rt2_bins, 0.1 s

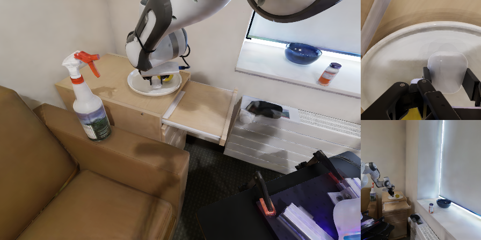R 730 270 66, 29 -6 -95, 16 99 -1, 44. Camera 57 420 501, 66 -28 -70, -34 -94 5

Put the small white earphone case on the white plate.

0 128 128 125 128 128 128 243
